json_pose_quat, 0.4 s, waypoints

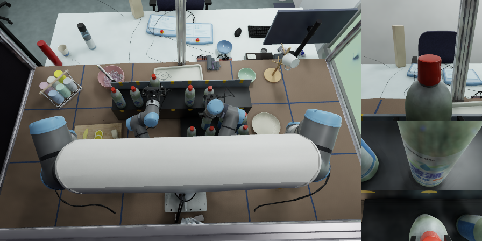R 414 -162 212, 25 0 -97, -2 -100 0, 38. L 601 169 297, 94 -1 -34, -1 -100 0, 73. Camera -149 16 1496, 39 0 -92, -3 -100 -1
{"right": {"position": [0.414, -0.162, 0.212], "rotation": [0.001, 0.992, -0.008, 0.128], "gripper": 0.038}, "left": {"position": [0.601, 0.169, 0.297], "rotation": [0.004, 0.819, -0.006, 0.574], "gripper": 0.073}}

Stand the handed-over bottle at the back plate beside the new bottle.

{"right": {"position": [0.414, -0.161, 0.213], "rotation": [-0.002, 0.992, -0.007, 0.129], "gripper": 0.000}, "left": {"position": [0.449, 0.165, 0.308], "rotation": [0.063, 0.814, -0.089, 0.571]}}
